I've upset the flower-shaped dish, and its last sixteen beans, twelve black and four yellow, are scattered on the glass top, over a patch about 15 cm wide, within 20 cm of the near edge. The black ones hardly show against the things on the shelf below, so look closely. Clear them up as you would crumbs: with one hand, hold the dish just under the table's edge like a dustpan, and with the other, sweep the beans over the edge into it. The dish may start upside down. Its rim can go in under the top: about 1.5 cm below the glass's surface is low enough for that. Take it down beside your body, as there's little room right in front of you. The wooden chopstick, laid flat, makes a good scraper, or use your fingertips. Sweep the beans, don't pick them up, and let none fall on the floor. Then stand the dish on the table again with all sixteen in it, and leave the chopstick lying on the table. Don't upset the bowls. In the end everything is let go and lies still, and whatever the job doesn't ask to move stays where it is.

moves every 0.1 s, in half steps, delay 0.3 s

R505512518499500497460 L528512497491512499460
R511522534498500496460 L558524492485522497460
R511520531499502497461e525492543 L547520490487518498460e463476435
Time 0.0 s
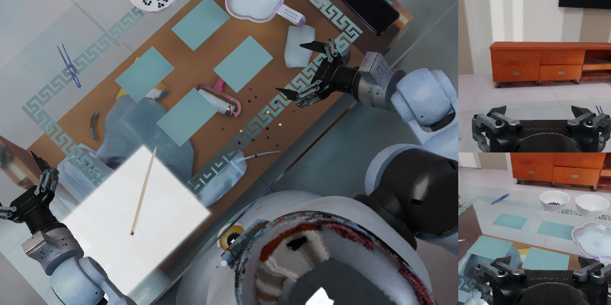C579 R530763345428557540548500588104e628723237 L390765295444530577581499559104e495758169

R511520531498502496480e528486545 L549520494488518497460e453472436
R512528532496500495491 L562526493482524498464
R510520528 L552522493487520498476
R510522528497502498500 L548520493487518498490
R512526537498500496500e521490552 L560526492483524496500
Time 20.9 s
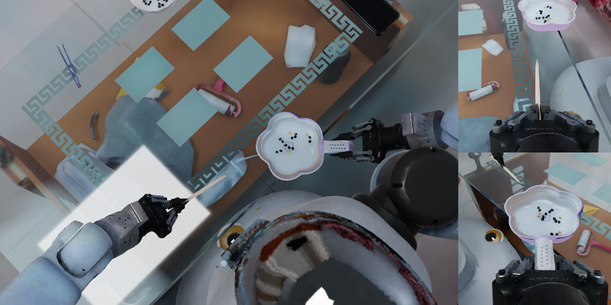C579 R555790308429570501501500600028e647683247 L481796278553578534553500416004e402680190

R458502532 L500512500
R465508527
R471508526
R477508523
R487506516
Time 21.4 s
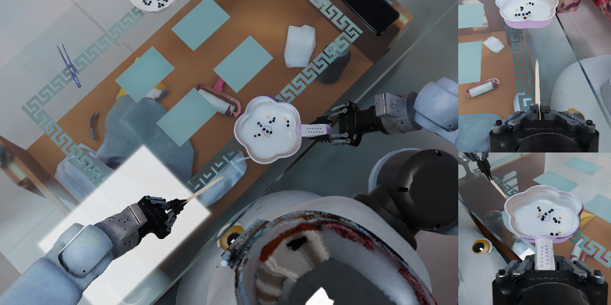C579 R544790317429570500501500600028e648692257 L480800278553578534554500416004e402683190

R495510508
R499516504
R501516503
R501514503e496514495
R499512504
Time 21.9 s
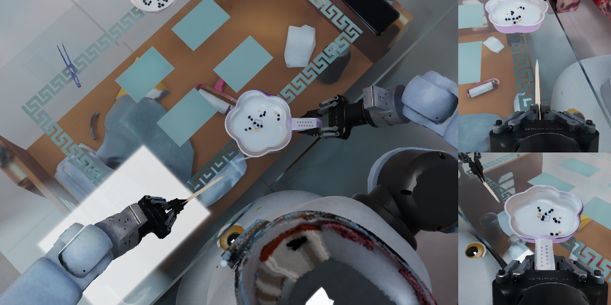C579 R540793320428570500501500600028e648697262 L480800278553578534554500416004e402683191

R499512504
R501514503
R501508503
R502502504
R502500504
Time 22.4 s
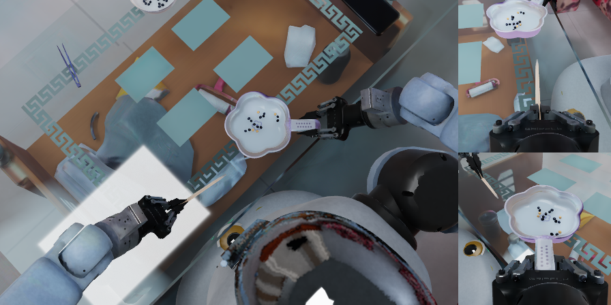C579 R540796320429570500501500600028e647699262 L480800278553578534554500416004e402683191

R502502504
R502502504
R501500503
hold
hold
R501500503502500501532 L500500500500500500527
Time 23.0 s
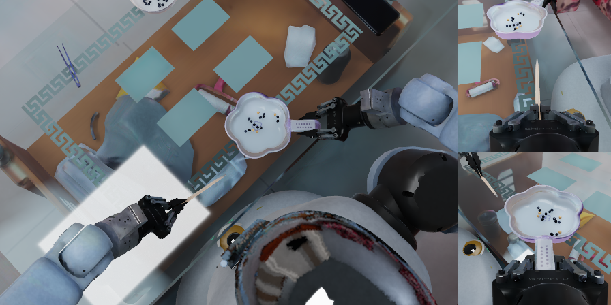C579 R540797320428570501501500600028e647700262 L480800278553578534554500416004e402683191

R501500503502500501532 L500500500500500500527
R502502501500500500528 L500500500500500500521
R500500500500500500511 L500500500500500500506
hold
hold
hold
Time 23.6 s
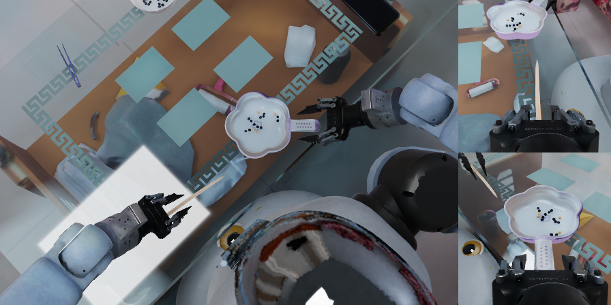C579 R540797321428570501501499600058e647699262 L480800278553578534554500416029e402682190

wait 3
R522466500 L483464489
R543434500 L468428476
R552420501 L457410479
R552418498 L461408479
R530452498 L476444489
R510486499 L493480500e505500477
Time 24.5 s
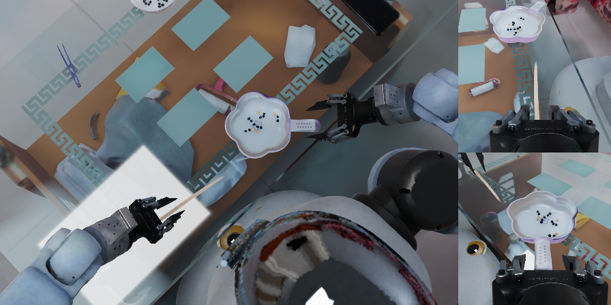C579 R545788321428569501501500600059e648694258 L476792275553578533554499416029e403678183

Le501508491
hold
hold
hold
hold
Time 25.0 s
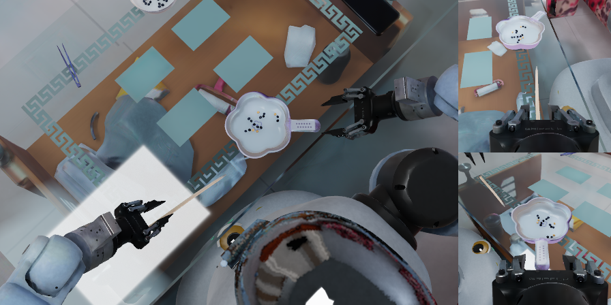C579 R551780321428570501501499600059e648686253 L472783273553578534554500416029e405673174

hold
hold
hold
hold
hold
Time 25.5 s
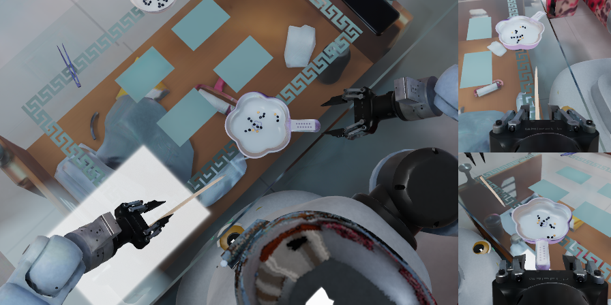C579 R551780321428570501501499600059e648686253 L472783273553578534554500416029e405673173

hold
hold
hold
hold
hold
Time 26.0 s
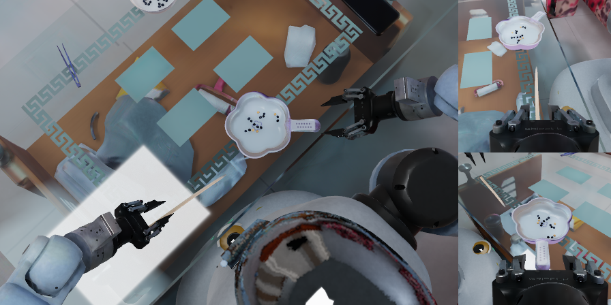C579 R551780321428570501501499600059e648686253 L472782273553578534554500416029e405673173

hold
hold
hold
hold
hold
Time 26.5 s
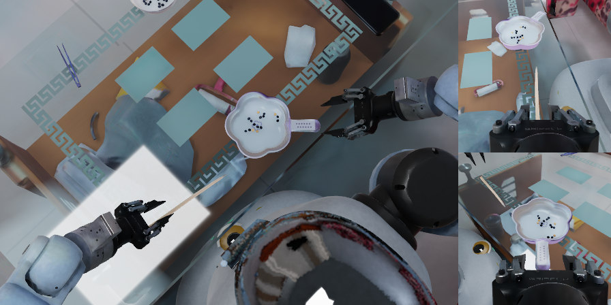C579 R551780321428570501501499600059e648686253 L472782273553578534554500416029e405673173

done
